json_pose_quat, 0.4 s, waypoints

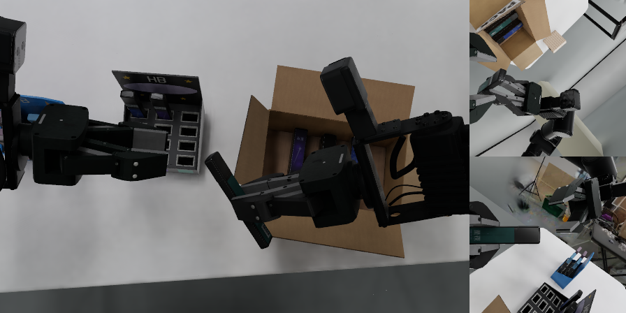R 403 7 271, -10 88 -47, 61 -32 -73, 22. L 451 112 311, -5 -98 -21, -69 -12 72, 41. Camera 326 28 803, 24 -1 -97, 0 -100 0
{"right": {"position": [0.403, 0.007, 0.271], "rotation": [0.499, -0.804, -0.301, -0.122], "gripper": 0.022}, "left": {"position": [0.451, 0.112, 0.311], "rotation": [0.591, 0.717, -0.302, 0.216], "gripper": 0.041}}

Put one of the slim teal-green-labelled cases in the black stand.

{"right": {"position": [0.389, 0.025, 0.290], "rotation": [0.570, -0.728, -0.361, -0.122], "gripper": 0.010}, "left": {"position": [0.437, 0.107, 0.325], "rotation": [0.661, 0.649, -0.332, 0.177], "gripper": 0.042}}
